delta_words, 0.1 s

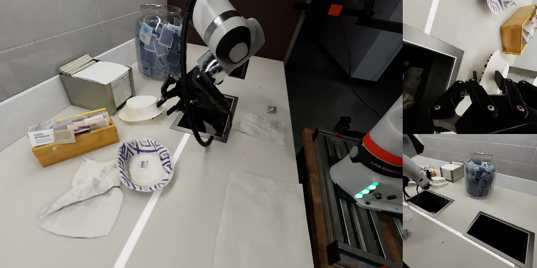R -82 356 515, -72 69 -14, -68 -73 -9, 41. Camera 402, 7 66 75, 100 -10 0

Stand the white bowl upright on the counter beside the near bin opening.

R left 14 up 12 away 16 tipnear 1 cw 1 tipleft 15 close 1
